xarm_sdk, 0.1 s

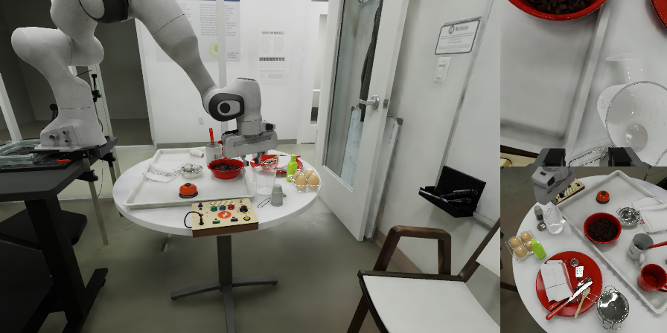R 609 -192 137, 7 1 -100, 97 24 7, 29. Camera 441 -1025 441, 18 92 -35, 98 -19 0
arm.set_servo_cartesian([608.8, -192.4, 136.9, 176.2, 0.1, 103.7])
arm.set_gripper_position(311)

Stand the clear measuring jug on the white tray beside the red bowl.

arm.set_servo_cartesian([616.4, -194.0, 137.8, 176.0, 0.2, 103.9])
arm.set_gripper_position(338)
